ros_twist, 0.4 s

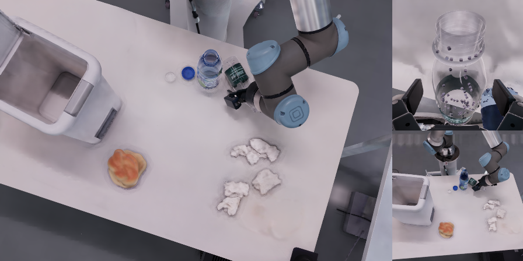R 233 374 21, -10 -51 -86, 98 -21 1, 87. Camera 534 506 1116, -10 -11 -99, -73 68 0

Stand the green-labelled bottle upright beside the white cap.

twist: {linear: {x: 0.000, y: 0.002, z: 0.002}, angular: {x: 0.00, y: 0.01, z: 0.00}}
gripper: {position: 0.047}
